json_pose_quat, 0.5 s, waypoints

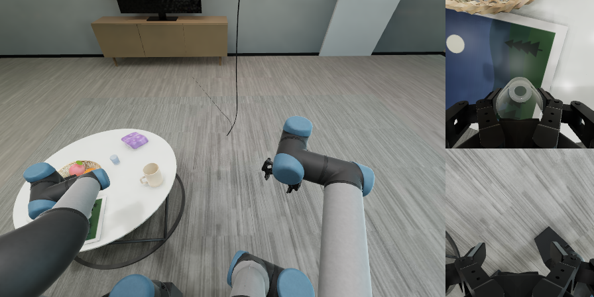R 323 -248 252, -1 -1 -100, -67 -74 1, 85. L 318 586 74, -1 0 -100, 44 -90 0, 47. Camera -90 -20 881, 70 -2 -72, -3 -100 0
{"right": {"position": [0.323, -0.248, 0.252], "rotation": [0.005, 0.933, -0.361, -0.003], "gripper": 0.085}, "left": {"position": [0.318, 0.586, 0.074], "rotation": [0.000, 0.974, 0.225, -0.004], "gripper": 0.047}}

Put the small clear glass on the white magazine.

{"left": {"position": [0.268, 0.593, 0.072], "rotation": [0.001, 0.965, 0.263, -0.004], "gripper": 0.007}}
